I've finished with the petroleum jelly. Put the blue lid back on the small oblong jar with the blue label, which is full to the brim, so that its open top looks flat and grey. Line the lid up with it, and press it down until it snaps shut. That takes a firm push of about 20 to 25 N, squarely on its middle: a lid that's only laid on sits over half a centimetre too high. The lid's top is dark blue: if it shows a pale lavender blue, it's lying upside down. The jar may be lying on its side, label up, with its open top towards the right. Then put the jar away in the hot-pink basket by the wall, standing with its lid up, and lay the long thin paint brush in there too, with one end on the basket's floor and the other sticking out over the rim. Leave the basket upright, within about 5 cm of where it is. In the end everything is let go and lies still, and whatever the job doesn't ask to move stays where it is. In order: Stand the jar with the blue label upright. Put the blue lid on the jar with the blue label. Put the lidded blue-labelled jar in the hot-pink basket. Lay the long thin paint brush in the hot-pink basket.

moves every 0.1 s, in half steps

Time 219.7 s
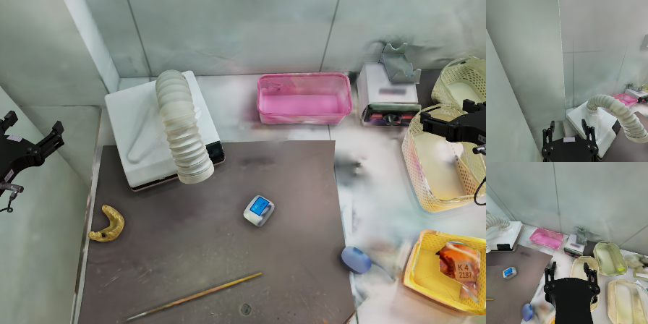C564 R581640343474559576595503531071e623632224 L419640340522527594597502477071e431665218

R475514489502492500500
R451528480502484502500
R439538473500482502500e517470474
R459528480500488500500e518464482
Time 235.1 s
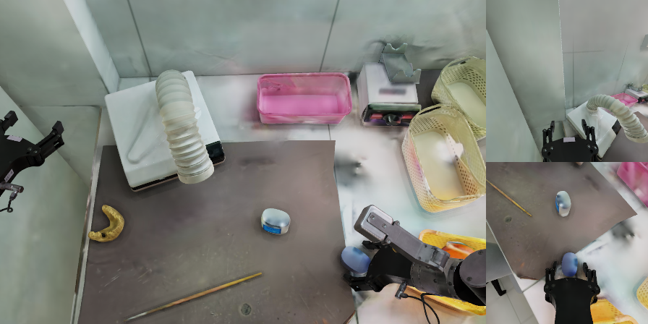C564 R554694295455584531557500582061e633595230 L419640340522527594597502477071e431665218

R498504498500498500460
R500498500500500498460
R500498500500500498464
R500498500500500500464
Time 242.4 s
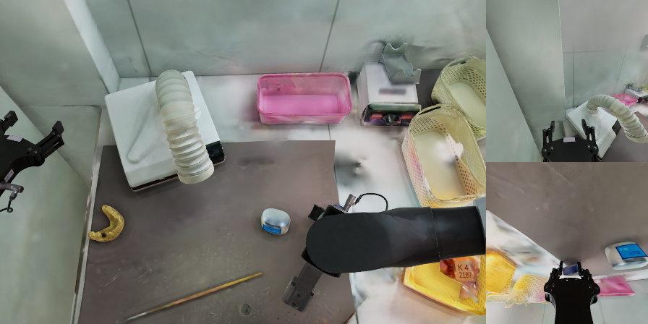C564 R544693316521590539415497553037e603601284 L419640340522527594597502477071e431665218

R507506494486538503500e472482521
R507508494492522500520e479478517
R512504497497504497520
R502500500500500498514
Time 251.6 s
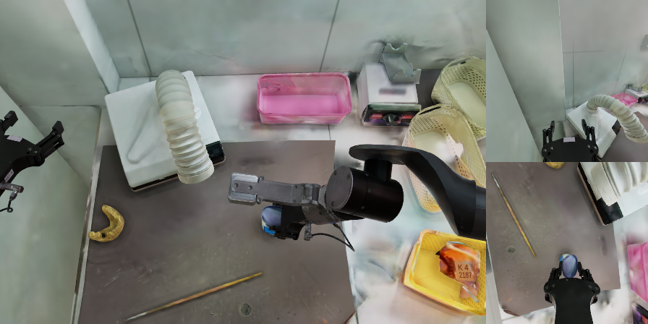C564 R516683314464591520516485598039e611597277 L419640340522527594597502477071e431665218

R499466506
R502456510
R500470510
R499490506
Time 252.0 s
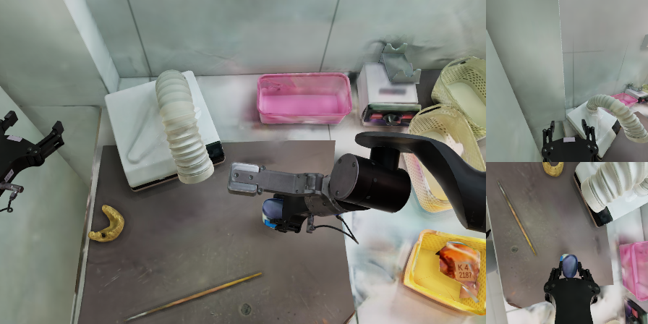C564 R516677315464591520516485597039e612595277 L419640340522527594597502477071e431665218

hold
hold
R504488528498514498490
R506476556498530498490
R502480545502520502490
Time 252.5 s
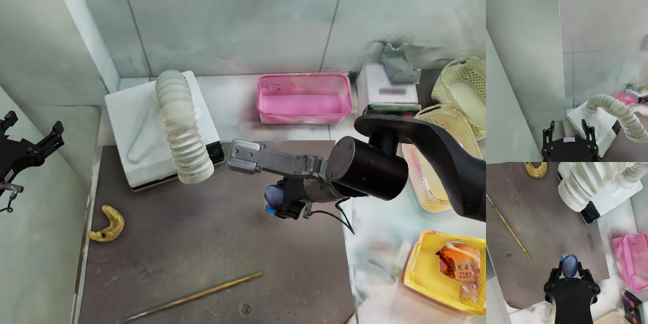C564 R517675320467592523526486595039e611595278 L419640340522527594597502477071e431665218

R505484542500516502490
R511482557498524500490e487486513
R510480563502524500490e483480516
R510480565502522500490
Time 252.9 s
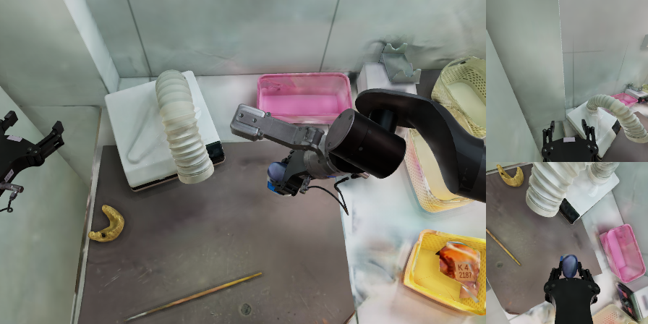C564 R519672331471592527542487590039e608593280 L419640340522527594597502477071e431665218

R511482569500524500490
R510482565502522500490
R510486563500522500490
R513490567500524500490e470478521
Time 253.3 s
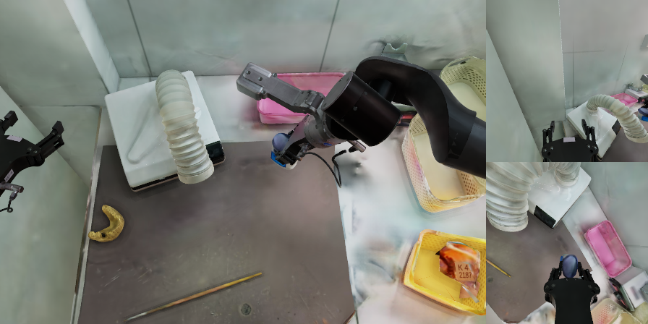C564 R521669344475592531556487582039e604593284 L419640340522527594597502477071e431665218

R510490565500524500490e468472521
R514488571502524498490
R514492573502524498490
R512494565500522500490
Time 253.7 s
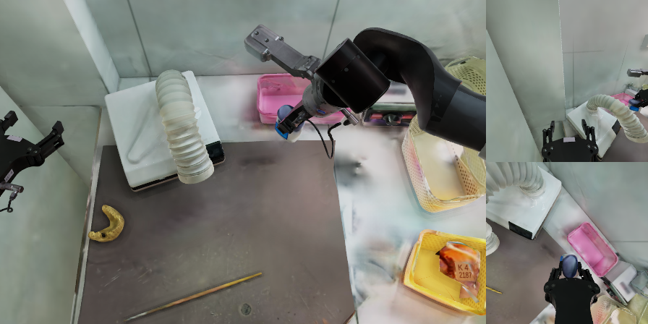C564 R523667357481592535568486572039e598590287 L419640340522527594597502477071e431665218

R507498539500512500490
R505498532500510500490e476478511
R505500532500512500490e474474512
R511494539502512498490
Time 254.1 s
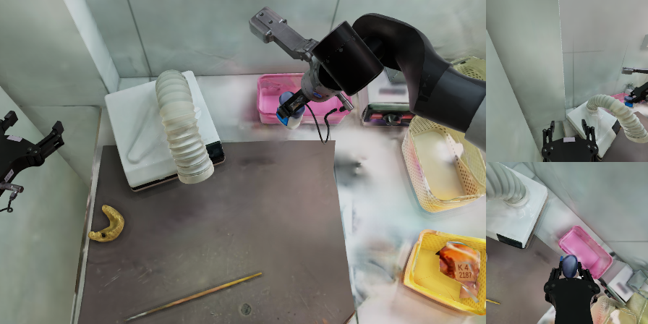C564 R525667365485592536575487565039e592587290 L419640340522527594597502477071e431665218

R506496529500508500490
R505498521500506500490
R504500518500506500490
R503500516500506500490e483482506
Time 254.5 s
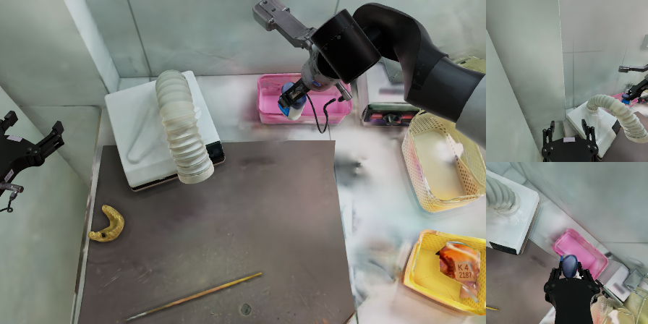C564 R525667369486592536578488561039e590587291 L419640340522527594597502477071e431665218

R503500514500506498490e482478504
R506496517
R504496518502504500490
R504498509
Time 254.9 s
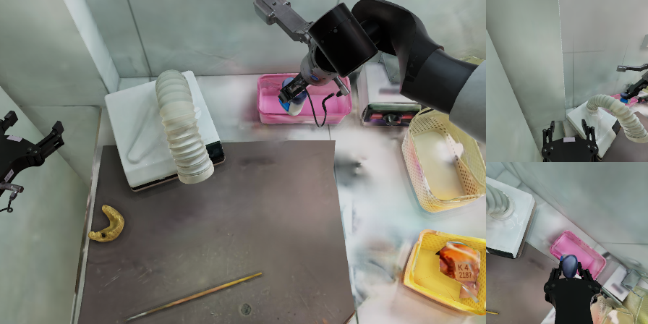C564 R526666372488592537580487559039e587585292 L419640340522527594597502477071e431665218

hold
Re494488501
Re494488501
R501498504
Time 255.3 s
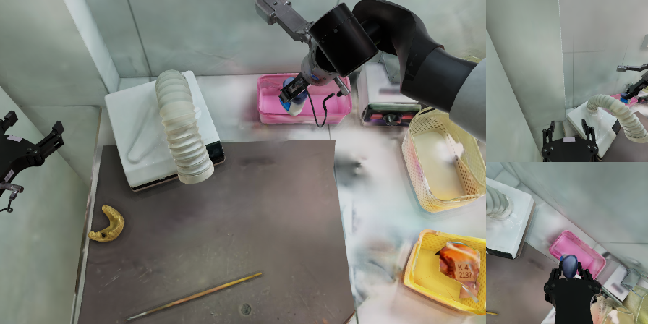C564 R526666372488592537580487558039e586583292 L419640340522527594597502477071e431665218

hold
hold
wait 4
R502510526
R503518553500504500490
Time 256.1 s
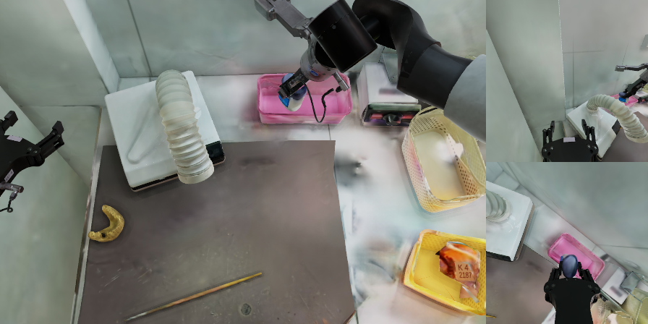C564 R526667376488592538580487558038e584584293 L419640340522527594597502477071e431665218

R506540538
R503552516
R502538502
R500532498
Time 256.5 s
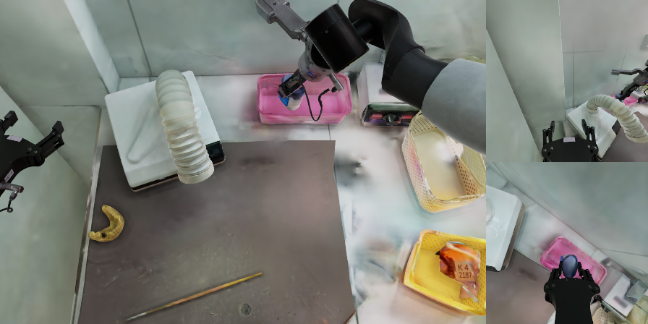C564 R527674380488592538581487557038e580589295 L419640340522527594597502477071e431665218

R500532500
R501536496
R502528498
R500516498
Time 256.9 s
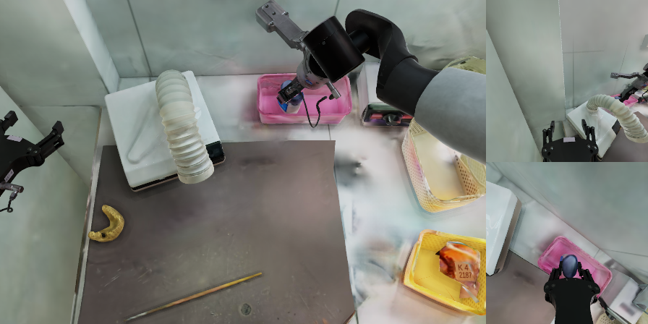C564 R527680380489592538581487557038e579591295 L419640340522527594597502477071e431665218

R500514498
R500516498
R502518498
R500516498
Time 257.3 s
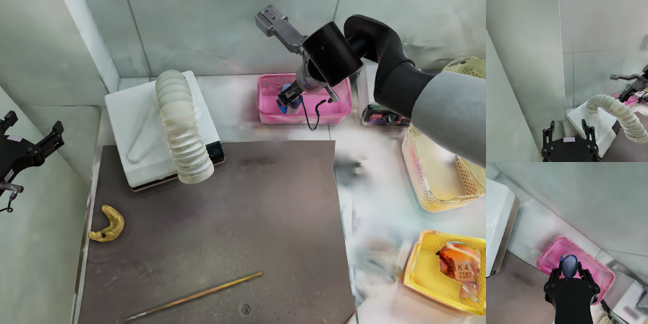C564 R527682380489592538581487557038e578593295 L419640340522527594597502477071e431665218

R500510500
R500510498
R502512500
R502510498
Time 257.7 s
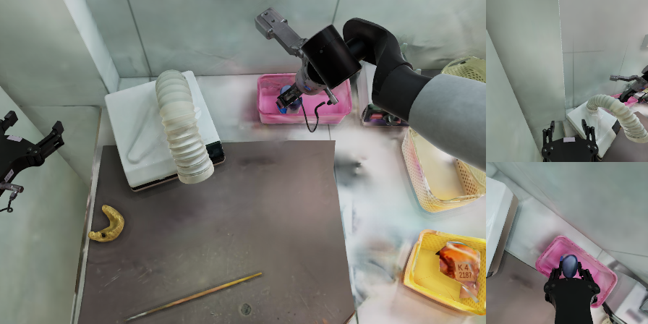C564 R527684380488592538581487557038e578593296 L419640340522527594597502477071e431665218

R502506498
hold
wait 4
R500502500500500500514
R500502500500500500512
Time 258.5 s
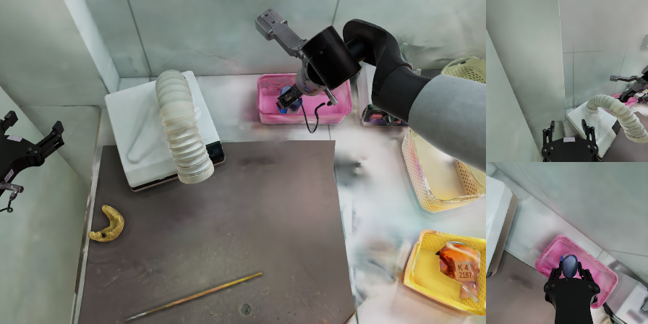C564 R527684380488592538581487557043e578594296 L419640340522527594597502477071e431665218

R500502498500500500510
hold
hold
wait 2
R503460487500494500500
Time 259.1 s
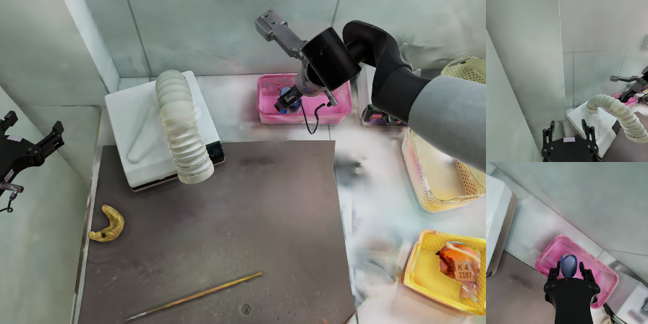C564 R527684379488592537581487558049e579593295 L419640340522527594597502477071e431665218

R507422474498486498500
R493434461498482498500
R476470446499480496500
R473492442497480497500
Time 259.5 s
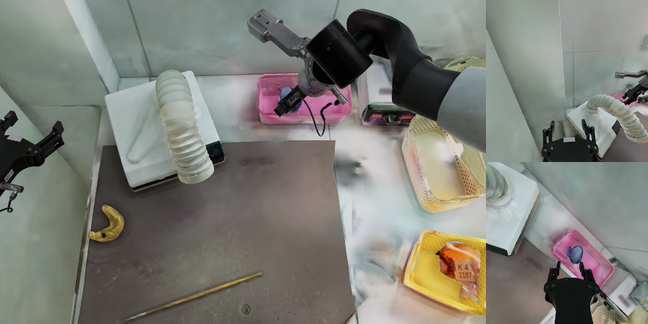C564 R525675371486593534574487566049e584586293 L419640340522527594597502477071e431665218

R473496442497480497493
R472500439497480497493
R467502435495478495500
R470500437495478495495
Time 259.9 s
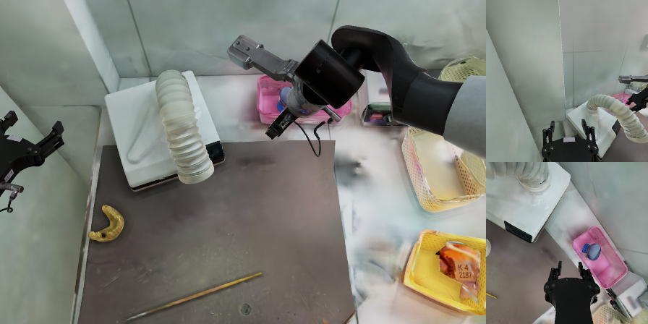C564 R518675357483594529561487578042e587583292 L419640340522527594597502477071e431665218

R467500435497478497500
R467502434497478497500
R469502435497478497500
R469502435497478497500
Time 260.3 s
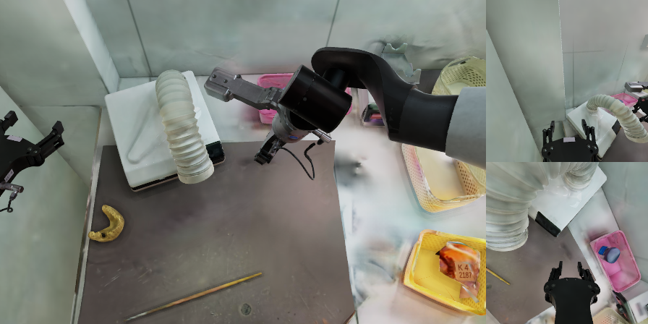C564 R511675344480595524548488587039e587581292 L419640340522527594597502477071e431665218

R467502434495478495500
R467502434495478495493e480480502
R465502436497478497493e478478503
R466504438497478497495
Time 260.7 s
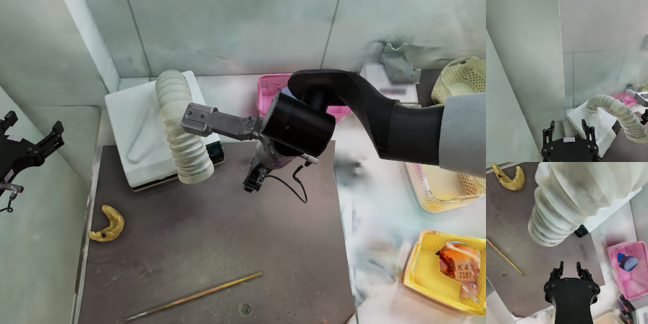C564 R504676330480596518534490594033e584578292 L419640340522527594597502477071e431665218

R463506436497478497495
R462506437497480497500
R462504439497480497500
R460506439497478497500
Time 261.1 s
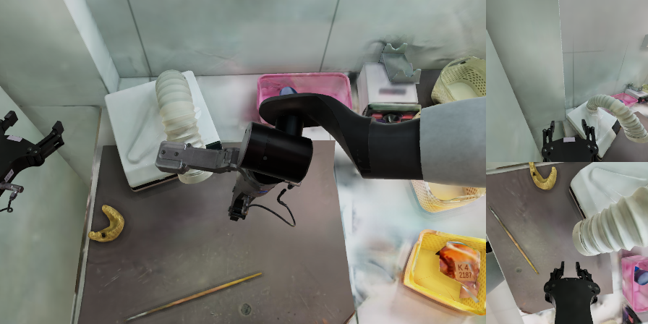C564 R496677318479597513520491598030e578577293 L419640340522527594597502477071e431665218

R458510440497478495500
R458510440495480495500e452488506
R458512440495480497500e450490505
R457512446499480496500
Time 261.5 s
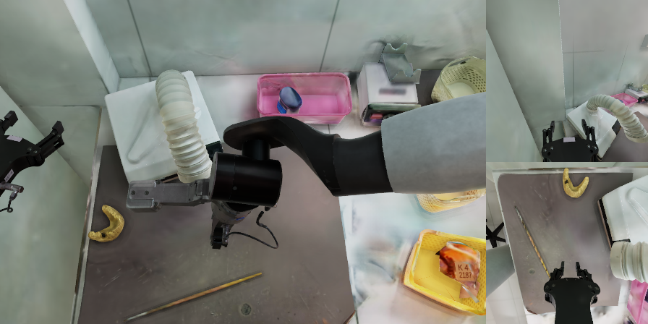C564 R489679307480598508507493600029e570576295 L419640340522527594597502477071e431665218

R457514444497480497500
R455514442497480497500
R455514444497482497500
R453514445497482497500
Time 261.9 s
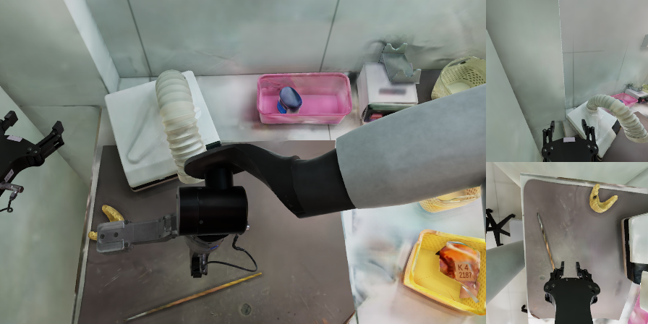C564 R478682294482598503492495600029e559578296 L419640340522527594597502477071e431665218

R453514447497482497500
R453516445497482497500
R458514450497482497500
R472508467498488498500e473522500
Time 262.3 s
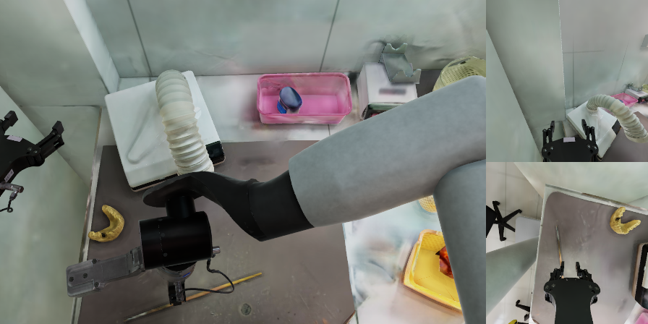C564 R470685284484599499479497598029e548580295 L419640340522527594597502477071e431665218

R476506477498492498500e480522500
R476508473498492498500
R478508474498492498500
R483506479498494498500
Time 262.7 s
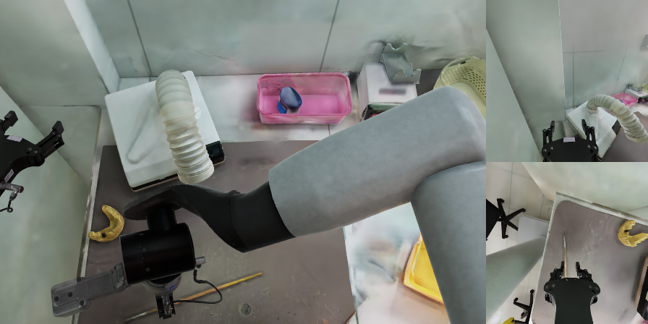C564 R465686279485599496474499597029e544584295 L419640340522527594597502477071e431665218

R486504485500494500500
R489504488
R491502488500496498500
R490502490
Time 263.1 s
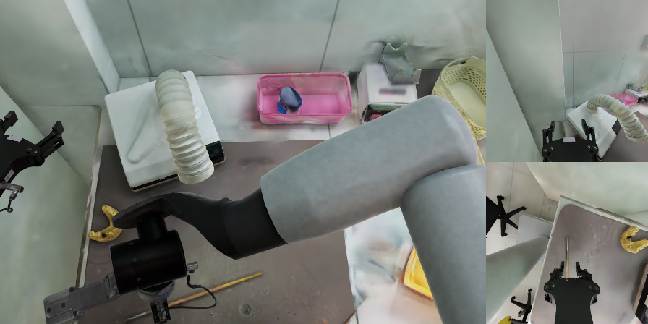C564 R463687277485599497471499596029e543587295 L419640340522527594597502477071e431665218

R489502486498498500500
R489504488498496500500
R492502492
R496502493
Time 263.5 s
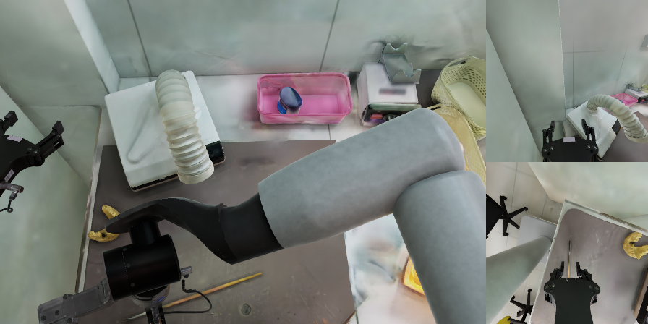C564 R462687275485599495469500595029e543592295 L419640340522527594597502477071e431665218

hold
hold
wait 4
R496520501500500500493
R494540499500500498493
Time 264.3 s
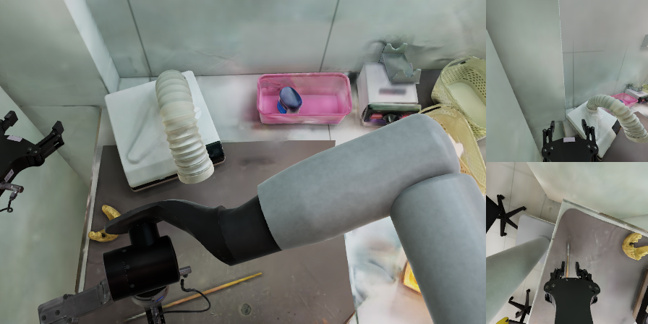C564 R461689276485599497469498595027e542595295 L419640340522527594597502477071e431665218

R498540490498500498492
R497530486496500501495
R499520496498500500493
R501514496498500498495
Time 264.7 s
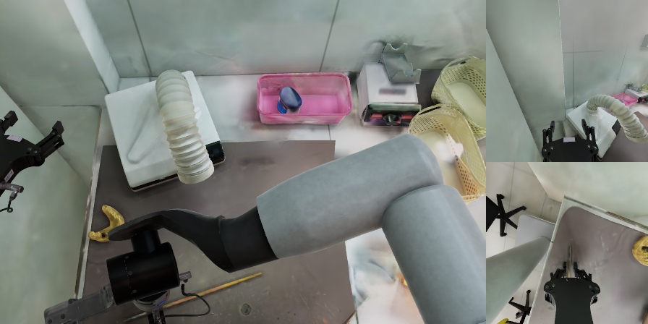C564 R461695275486599496468500595017e543604295 L419640340522527594597502477071e431665218

R500510498500500500482
R500508498500500500485
R502506500500500500494
R502504500
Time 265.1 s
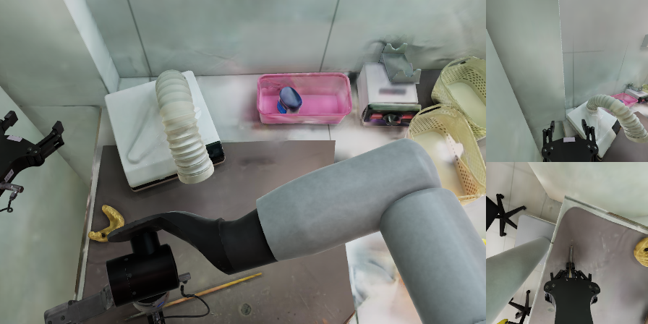C564 R461696274486599496468500595004e544605295 L419640340522527594597502477071e431665218

R521472520500502500500
R539438538502504502500
R544436552505506503497
R545452547505504503497e547420510
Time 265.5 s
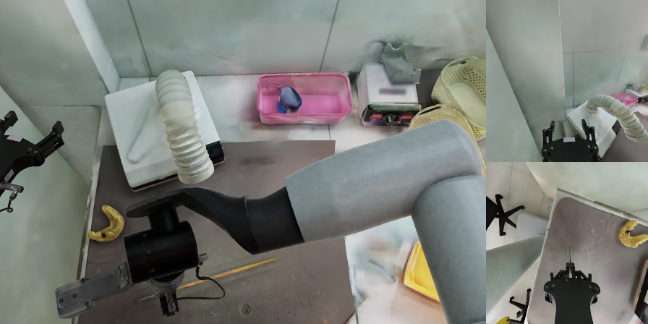C564 R468687281484599497471499596004e552598297 L419640340522527594597502477071e431665218

R540468540e533418503
R545478554508502500497
R550486552504504501497
R552490548502504502497
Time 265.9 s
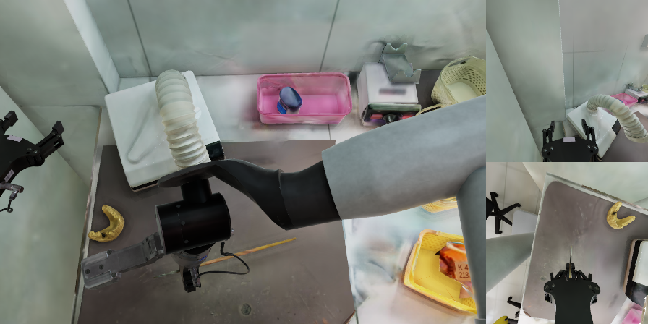C564 R476683291483599500473495596004e560586297 L419640340522527594597502477071e431665218

R550490550504504501497e541452493
R552490550504506501497e541450491
R553488554504504501497
R552490550504504501497
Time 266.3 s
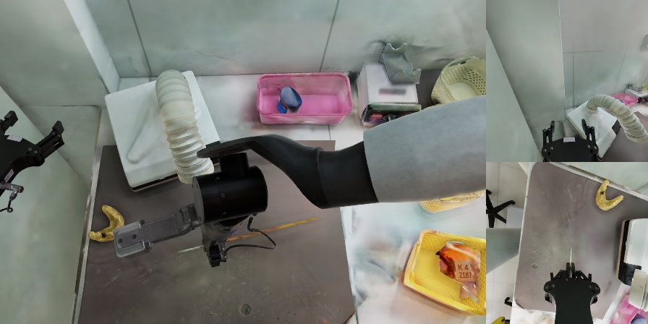C564 R486681301482598503476492597004e568579296 L419640340522527594597502477071e431665218

R552490552504506501497
R549490547
R550488548502504502497
R551488554505506503497
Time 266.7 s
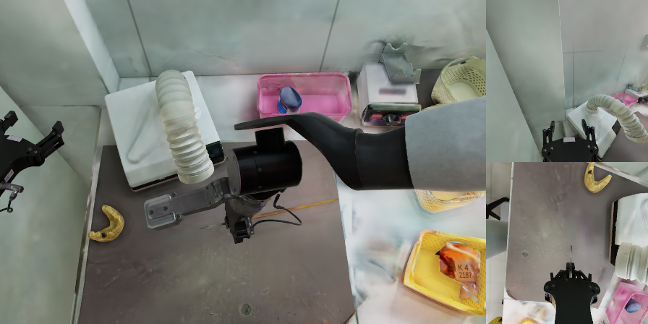C564 R496679311481598506478490597004e577575293 L419640340522527594597502477071e431665218

R548490553505506503497
R547488553505506503497
R545486558505506503497
R543488554504506501497
